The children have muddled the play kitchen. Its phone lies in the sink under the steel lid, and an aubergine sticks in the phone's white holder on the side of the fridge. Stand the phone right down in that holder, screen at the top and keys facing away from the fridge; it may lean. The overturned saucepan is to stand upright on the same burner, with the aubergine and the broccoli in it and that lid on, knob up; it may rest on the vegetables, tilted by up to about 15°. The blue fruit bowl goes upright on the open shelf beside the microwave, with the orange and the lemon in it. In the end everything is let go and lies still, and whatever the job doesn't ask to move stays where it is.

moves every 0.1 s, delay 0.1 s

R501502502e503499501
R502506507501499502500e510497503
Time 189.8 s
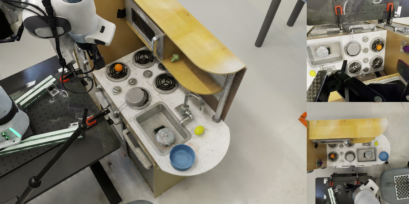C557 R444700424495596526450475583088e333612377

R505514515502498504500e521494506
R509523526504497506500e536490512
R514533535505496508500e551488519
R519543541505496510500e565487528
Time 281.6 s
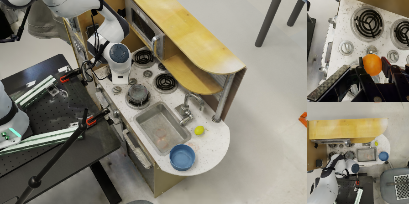C557 R458785471492590543568473568037e396632436

R525508472497490496490
R528509472497490496490
R530510471496489496490
R534511468496487495490
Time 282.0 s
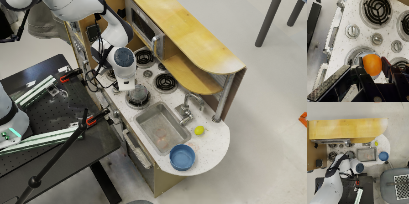C557 R464785460493592538560473575037e398632434

R529511475497490496490
R530511473497489496490
R531511470496488496490
R534511466495487496490
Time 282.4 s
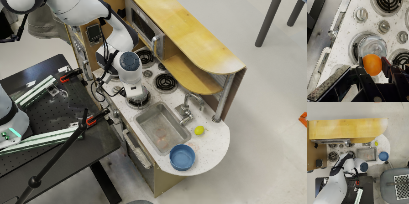C557 R471786451495594534551474582037e401633433

R530510474497490497490
R530511472497489497490
R532511470496488496490
R535511465495487495490
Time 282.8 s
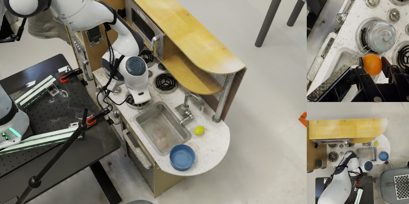C557 R477787441496596529542475587037e404636431

R530510472496489496490
R531510471496489496490
R533511469495488496490
R536511464494487495490
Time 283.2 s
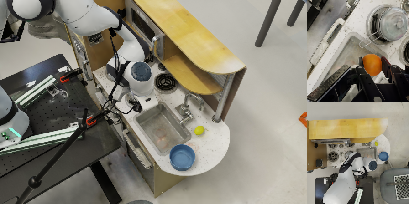C557 R484788432498597525532477592037e408638430

R531511471495489496490
R532511469495489496490
R534511467495488495490
R538511462494487494490
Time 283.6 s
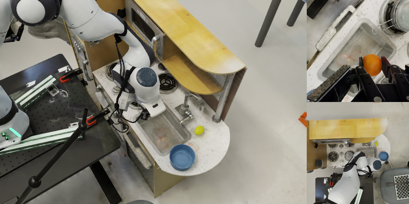C557 R490789422500598521522480595037e411641428

R533510469495489495490
R534511467494489495490
R535511465493488494490
R538512461492487493490
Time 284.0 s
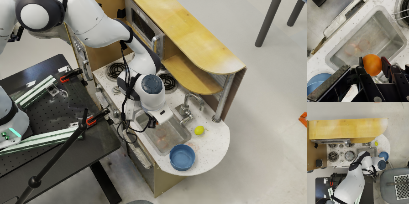C557 R497790413502598518512482598037e415644425

R533511468494489495490
R534512467494489495490
R536511465493488494490
R539511461492486493490
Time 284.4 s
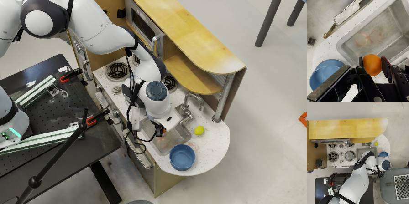C557 R503791403506599514502486599037e418647423

R534511468493489495490
R534513467494489495490
R536514466493488494490
R537515464493487494490
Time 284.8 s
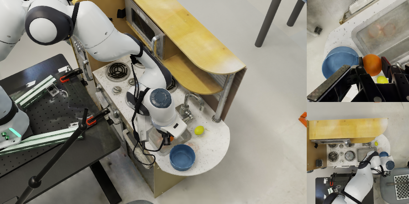C557 R510791393509599509492491599037e422651419

R536523465493487494490
R535531468494488495490
R529541477495491496490
R524546486496493497490
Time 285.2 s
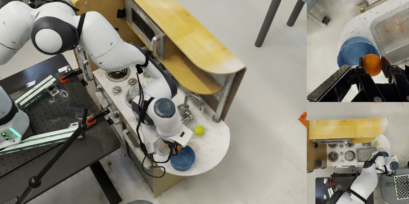C557 R517795382513599506482496598037e426657415

R520541493497495498490
R518537498498496498490
R517532499498497497490
R517528499499497497490
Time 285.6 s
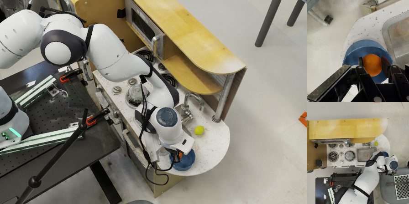C557 R519805379513599504480498598037e429665412

R515525499499498497490
R515523499500498498490
R514518500500498498490
R513517500500498498490
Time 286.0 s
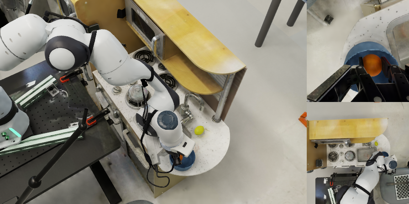C557 R520810379513599504479499598037e431669412

R513517501500498498490
R512518501500498498490
R512519501500498498490
R511517501500498498490
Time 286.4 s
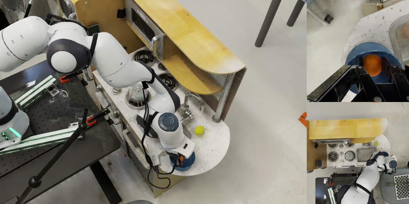C557 R520812378513599504479499598037e431671411

R511515501500498497490
R511512502500498497490
R511510502500498497490
R510509502499498498490
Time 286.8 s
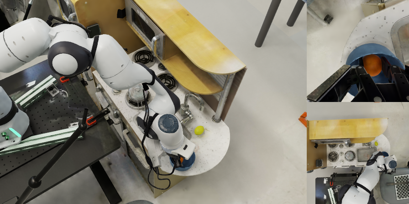C557 R520814378513599504479499598037e432673410

R510509502
R508509501
R506507500
R503504499
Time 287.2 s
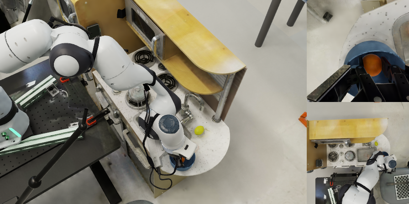C557 R522815379515599505478499597037e432675411

R502500499
hold
R498499499
R498499499
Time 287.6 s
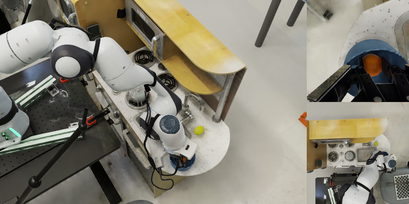C557 R523816379516599504477500597037e432676411

R497499500
R497499500
R498499500
R497499500
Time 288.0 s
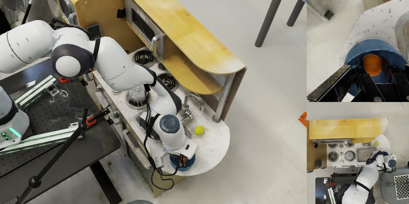C557 R523816379516599503477500597037e432677411

R497499500
R498499501
R498499501
R498499501
R498499501
R498499501
R498499501
R498499501
R498499501
R498500501501500500514
R498500501501500500514
R498500501501500500514
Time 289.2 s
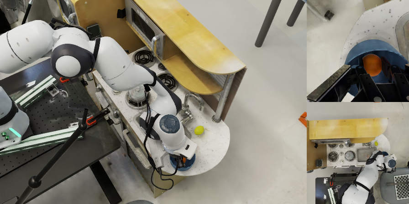C557 R523816378516599503477500597039e432677411

R498499501501500500509
R501488502
R502478502
R503463504501499499500
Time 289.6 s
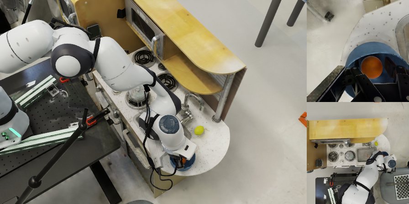C557 R523816378515599503478500597051e432676411

R503452506501498499500
R511460517501492496500
R518472527501486493500
R514487523501487494500
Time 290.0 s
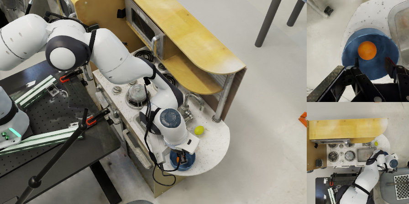C557 R526805381518598505475499597051e431669412

R518500524501486492500
R524507524501484490500
R528508522501485489500
R536508524501484487500
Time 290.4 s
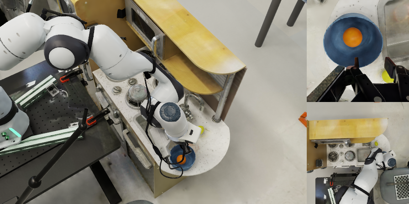C557 R529804391522597511461498592051e430667412

R542510525501483486500
R541512522500485486500
R540513522501485487500
R537512520502486489500
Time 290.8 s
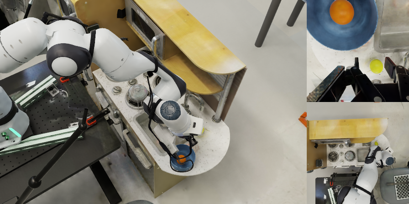C557 R536805401528594518447500585051e431670409

R535511517502488490500
R531509511502490491500
R526506510503492494500
R521504509504492496500
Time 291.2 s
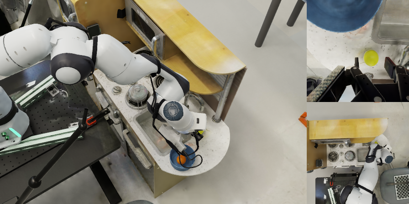C557 R541806408532592524437501578051e433675407

R517502509504493498500
R515501507504493499500
R514501506504494499500
R513502505503494499500
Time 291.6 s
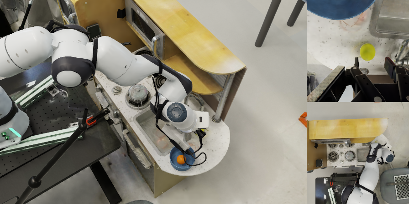C557 R543806412530590530433498574051e433676406

R512503504503494499500
R512504503502494499500
R511505500501495499500
R511505498501496498500
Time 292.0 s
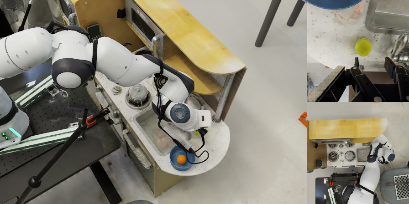C557 R544805415528590534430494571051e433677405

R511506496500497498500
R510506495
R510506495
R510505495
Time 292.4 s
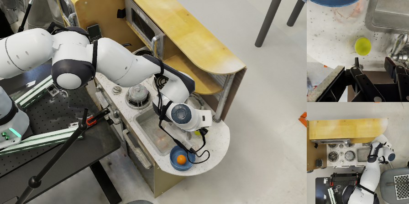C557 R544805415527589535429494570051e433678405

R509504496
R508502497
R505501499
R503499501
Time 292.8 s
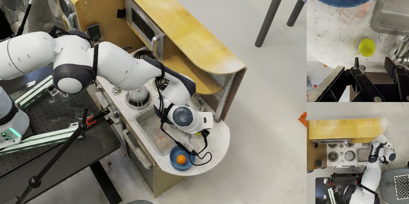C557 R546806414528589535428495569051e434680403

R501499502
R499498502
R498499501
R498499500
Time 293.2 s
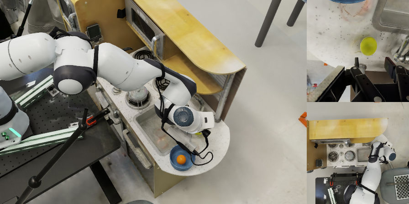C557 R547806414528589536428495569051e434681403

R498499500
R498499500
R498499500
R498499500
R498499500
R498499500
R498499500
R498500499
R498500499
R498500499
R498499499
R501508500
R503516502
R506526505
R509534506
R512536507
R514535506
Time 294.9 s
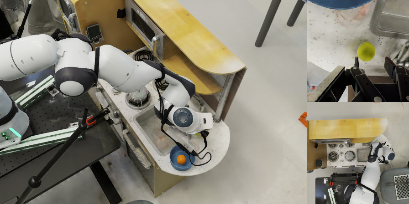C557 R545811415527590536427495568051e434685404

R515528505
R515521503
R514513502
R511508501
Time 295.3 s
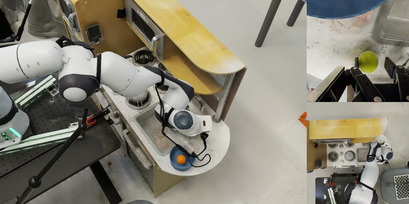C557 R546819417527590535427495568051e434692404

R509505501
R507504500
R506504500501501499460
R505505500501501499460
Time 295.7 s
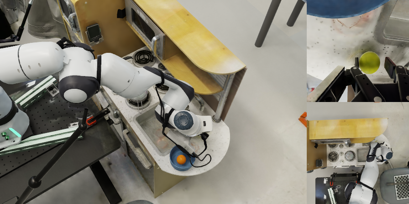C557 R547819417527590535427495568049e434694404

R505504500501501499460
R505504500501501499462
R503500496499502500464
R500496492497503501465
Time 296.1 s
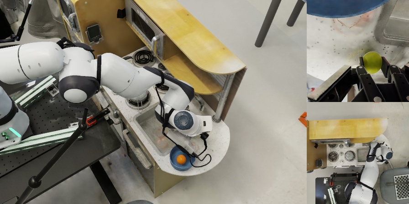C557 R547819417527590535427495568035e434694404

R494487482492504504465
R488478475487506506490
R480466467482507509490
R473457462479509511490
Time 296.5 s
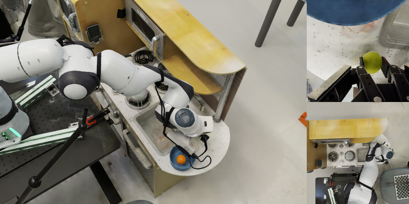C557 R546817411525593527430499571035e434691407

R468454460480511512490
R465456460482513512490
R467464463488516509490
R470472466492519507490
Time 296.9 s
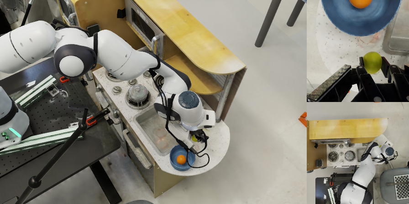C557 R542805399518598505437508577035e432680415

R475483471498522504490
R479489475502525501490
R483493479505526499490
R487494482507527497490
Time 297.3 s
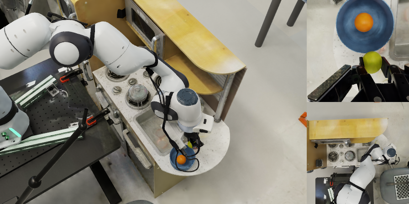C557 R536800389514599497455509589035e430673418

R491494484508527496490
R494494484508528495490
R496499485507525494490
R497504487506522494490
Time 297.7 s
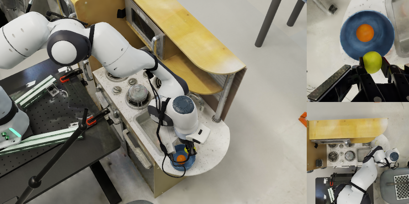C557 R533799383515599499480504598035e430671416

R498515492504516495490
R499523498503511496490
R502524501502507497490
R503526502501504497490
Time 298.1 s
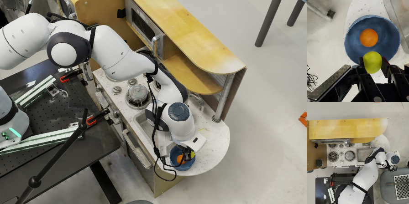C557 R531802379517599500495500600035e431672415

R506525502501502496490
R509522502501502496490
R511520501501501496490
R512515501501501496490
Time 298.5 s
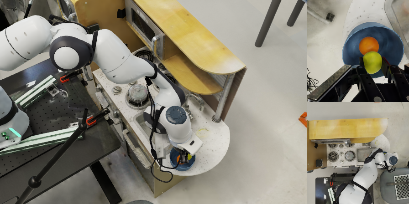C557 R529808380517599500497500600035e431675415

R509517501501501497490
R506519502501501497490
R505521502501501497490
R503524502501501497490
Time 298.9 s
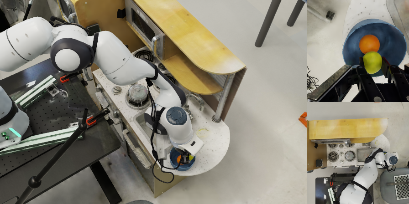C557 R531809379518598500497500600035e432676414

R502523502
R500523502
R503518501
R508510501501500497490
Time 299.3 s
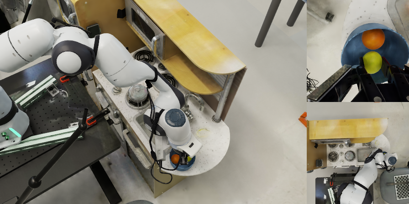C557 R529813379517599500498500600035e432678414

R511505502501500496490
R511504502501500496490
R509504501501500497490
R505504500
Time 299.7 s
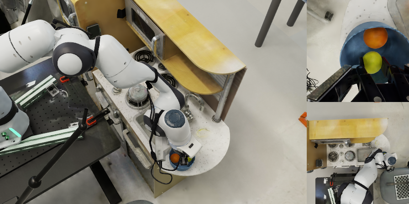C557 R530814380519598501498500600035e432679413

R503503500
R502502500
hold
hold
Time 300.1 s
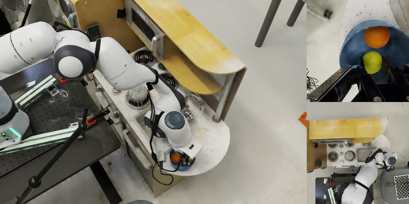C557 R531815380520598501498499600035e433681413

hold
hold
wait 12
R499500500500500500514
R499500500500500500512
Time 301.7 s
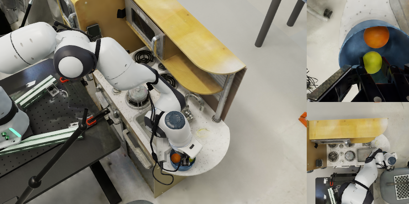C557 R532815380520598501498499600035e433681413

R498500500500500500512
R498499500500500500507
R497491501
R496484501
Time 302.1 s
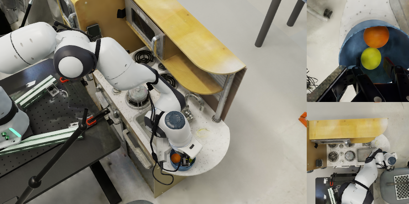C557 R532815380520598501498499600047e433680413

R493468503501500500479
R489454505502500500479
R483438508505500500482
R477428512508500500492
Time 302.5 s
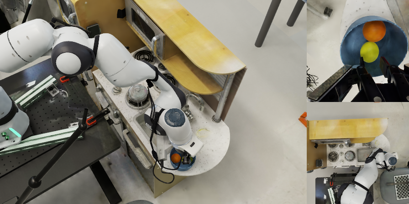C557 R532808380522598502498499600030e432675413

R476444511507500501500
R477463509506500502500
R479483507504500503500
R483496506503500503500
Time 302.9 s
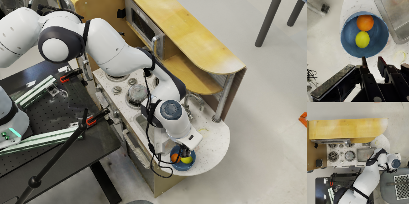C557 R530793381524597506498495600026e428662413

R487500506502500503500
R490500506502500502500
R494497505
R497495503
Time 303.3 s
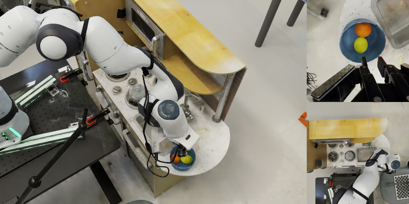C557 R527793382522597507498494600026e427660414

R499495501
R500497499
R501499498
R501501498
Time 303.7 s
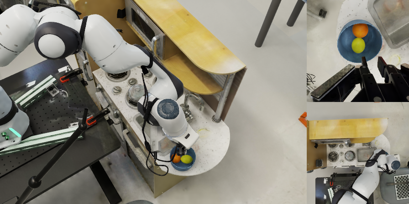C557 R526792383522597508498492600026e427658414

R501502498
R501502498
R501502498
R501502498
R501501499
R502501499
R502501500
R502501500
R502501500
R502501500
R502501500
R502501500
R502501500
R501502500e501502500
R500503502501499500500e501502500
R498505504502498499500e501502501
R496506506504497498500e501502502
R494508508505497498500e500502502
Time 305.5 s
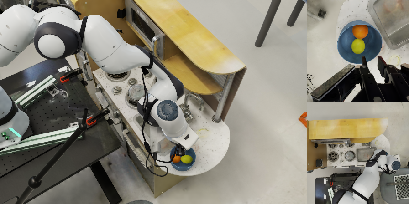C557 R526792384522597510497491600026e427658413

R491509510506496497500e500501503
R489510512506495496500e499500504
R487510513507495494500e498499505
R485510514507495493500e498498507
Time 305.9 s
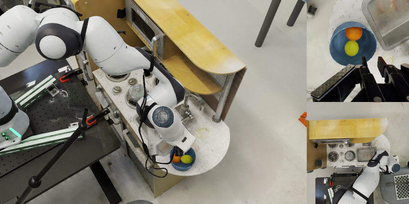C557 R525795387525595518492484598026e427659414

R484509515506495492500e497497508
R484508515506495491500e497497508
R485506514505495489500e496496509
R486505512504495488500e496496509
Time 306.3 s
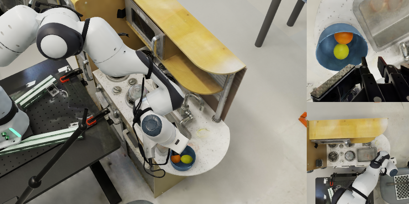C557 R523798392533590527485476596026e427660415

R488504510502496487500e496496508
R489503508500497486500e496496508
R490502506499498485500e496496508
R490501503498498485500e496496508
